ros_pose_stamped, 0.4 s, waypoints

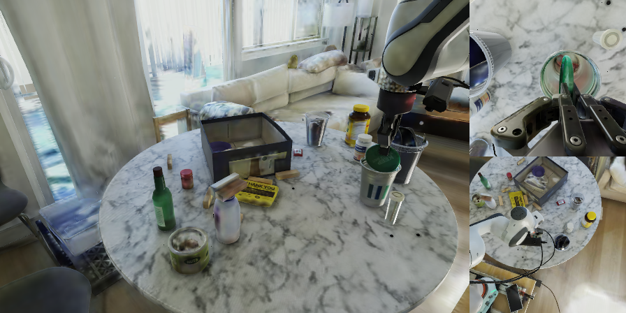R 411 -202 162, 2 -10 -99, -23 97 -10, 8. Camera 121 506 497, 70 -54 -46, -62 -79 -2
pose: {position: {x: 0.4107, y: -0.2023, z: 0.1617}, orientation: {x: -0.118, y: 0.992, z: -0.050, w: 0.007}}
gripper: {position: 0.0081}

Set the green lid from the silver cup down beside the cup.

pose: {position: {x: 0.4111, y: -0.1914, z: 0.2130}, orientation: {x: -0.114, y: 0.991, z: -0.065, w: 0.008}}
gripper: {position: 0.0002}
